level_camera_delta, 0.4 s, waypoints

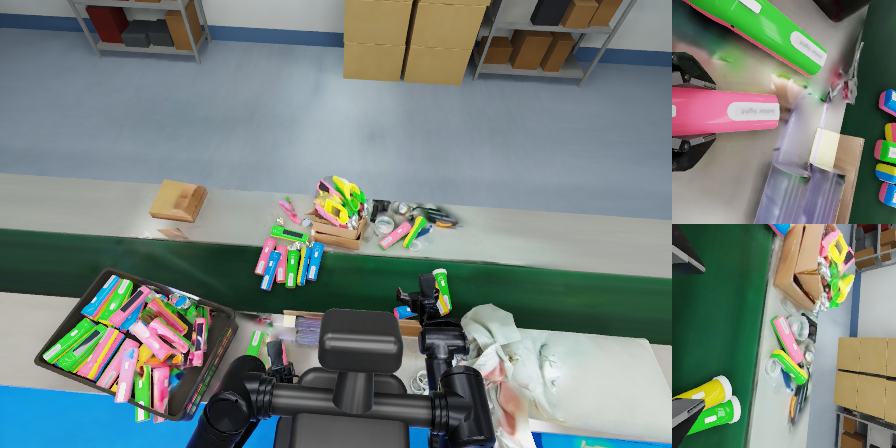R 302 1217 565, -6 58 81, 100 -2 8, 107. L -169 1364 322, -10 87 49, 98 0 21, 43. Camera 1388, 1 82 57, 100 -2 0

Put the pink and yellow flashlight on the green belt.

L508436514500500500457
